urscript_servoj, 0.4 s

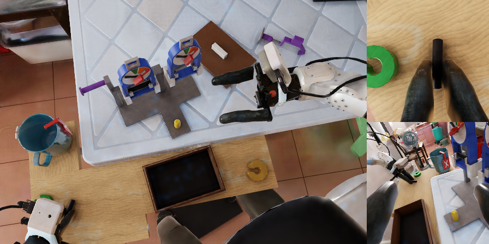R joints -6 -79 12 -22 86 2 41, 242 -103 201, 42 90 -10, 84 -43 -33, 74. L joints -10 84 -22 14 -40 9 -49, 249 279 16, 35 -43 -83, -77 -64 0, 9. Camera 141 43 680, 21 -13 -97, -54 -84 0
servoj([-0.0963, -1.3711, 0.2024, -0.3839, 1.4940, 0.0264, 0.7189]) # right
rq_move(27) # right
servoj([-0.1676, 1.4593, -0.3785, 0.2451, -0.7025, 0.1553, -0.8533]) # left
rq_move(226) # left

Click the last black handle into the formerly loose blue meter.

rq_move(22) # right
servoj([-0.1670, 1.4611, -0.3795, 0.2415, -0.7012, 0.1552, -0.8496]) # left
rq_move(255) # left
